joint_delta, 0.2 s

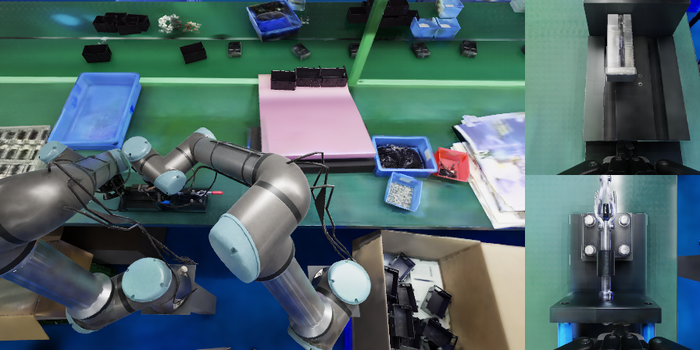R joints 140 -58 87 -119 -90 -39, 324 318 86, 0 0 -100, -100 0 0, 0. L joints 116 -78 125 -128 -108 -62, 351 507 41, 0 -34 -94, -100 1 0, 0. Camera -122 -46 1039, 49 1 -87, 1 -100 0

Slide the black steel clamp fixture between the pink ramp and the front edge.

R496493509499500496500 L492493506500496493501
